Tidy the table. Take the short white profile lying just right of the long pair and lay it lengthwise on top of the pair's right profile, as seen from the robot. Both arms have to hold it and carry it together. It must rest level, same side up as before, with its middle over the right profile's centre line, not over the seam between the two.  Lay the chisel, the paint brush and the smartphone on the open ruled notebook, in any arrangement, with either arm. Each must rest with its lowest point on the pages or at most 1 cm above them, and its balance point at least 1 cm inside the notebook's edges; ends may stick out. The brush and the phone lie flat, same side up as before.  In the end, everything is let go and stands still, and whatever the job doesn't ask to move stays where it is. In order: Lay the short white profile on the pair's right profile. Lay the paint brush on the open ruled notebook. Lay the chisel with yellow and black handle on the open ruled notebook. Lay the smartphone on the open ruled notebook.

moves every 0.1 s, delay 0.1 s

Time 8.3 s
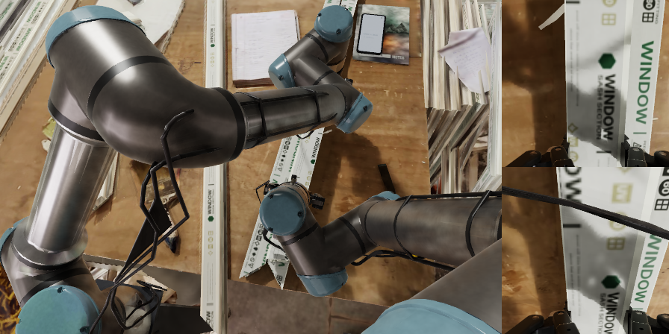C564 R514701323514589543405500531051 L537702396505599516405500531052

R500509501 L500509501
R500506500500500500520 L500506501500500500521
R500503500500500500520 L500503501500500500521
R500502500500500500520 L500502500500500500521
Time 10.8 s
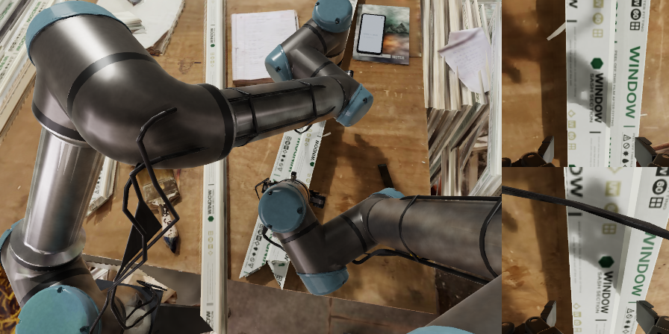C564 R515696323514589543405500530087 L534692395505599516405500530088

R558470482497488500500 L410484454500484500500
R570486478496486500500 L403494448501483500500
R577496476496484501500 L401500444501482500500
R580502475496484501500 L401503440501482500500
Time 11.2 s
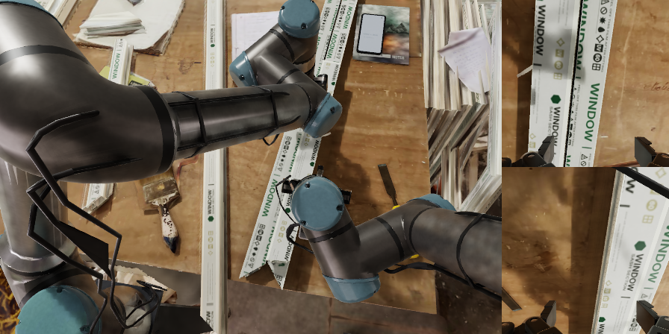C564 R527687320510590542402501522087 L515687385503599516402500518088

R581505474496483501500 L402504437501483500500
R581506473496483501500 L404504434500483500500
R581506473496483501500 L405504432500484500500
R581508473496484500500 L407505429500484500500
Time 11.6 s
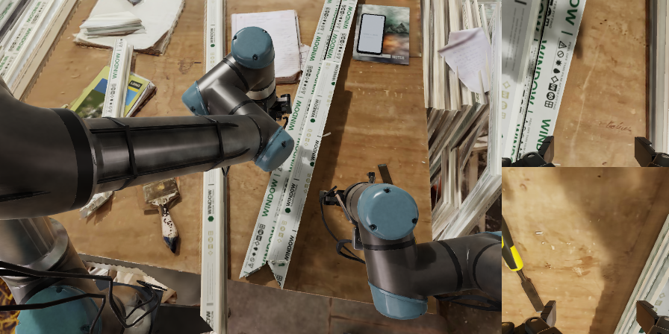C564 R549688313503592539400501507087 L488688368500599517400499502088

R581510474496484500500 L408505427500484500500
R576517475496486500500 L409505426500483500500
R570522477497488501500 L410505425501483499500
R557525481498491501500 L410505425501483499500
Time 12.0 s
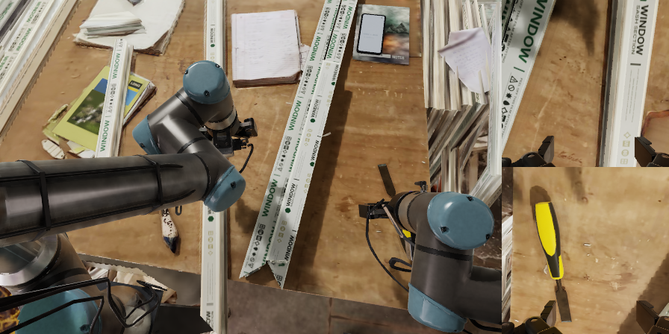C564 R568691307499594535400501494087 L466689351497599517401499488088

R545526485499494501500 L411505425501483499500
R532524489500497500500 L411507425500484500500
R522521492 L411509425500484500500
R515516495 L418518432500486500500
